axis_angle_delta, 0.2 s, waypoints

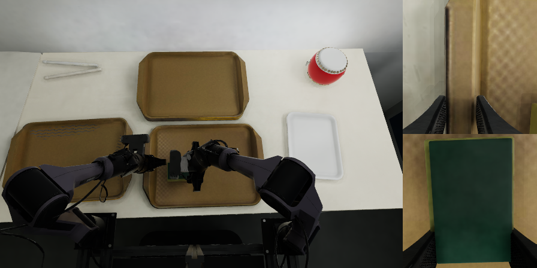R 198 9 43, 0 25 -97, 100 6 2, 56. L 220 166 38, 26 -8 -96, 7 -99 10, 27. Camera -12 -13 942, 36 -1 -93, 3 -100 2

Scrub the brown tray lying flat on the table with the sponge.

right position: 3.2 -2.3 -0.4; rotation: -0.53 0.83 -0.19 1.9; gripper: 1.6
left position: 0.0 0.0 0.0; rotation: 0.53 0.45 -0.72 0.1; gripper: 0.0
